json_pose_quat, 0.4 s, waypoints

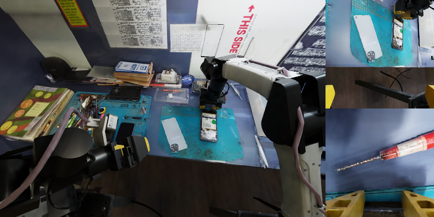R 430 -143 15, -3 0 -100, -9 -100 0, 37. L 164 121 187, 54 -55 -63, 0 -75 66, 94. Camera 56 9 565, 53 9 -84, 10 -99 -5
{"right": {"position": [0.430, -0.143, 0.015], "rotation": [0.000, -0.999, 0.044, 0.013], "gripper": 0.037}, "left": {"position": [0.164, 0.121, 0.187], "rotation": [0.337, 0.899, 0.100, 0.263], "gripper": 0.094}}

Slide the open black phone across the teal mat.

{"right": {"position": [0.399, -0.140, 0.012], "rotation": [0.002, -0.998, 0.053, 0.017], "gripper": 0.035}, "left": {"rotation": [0.337, 0.899, 0.100, 0.262]}}
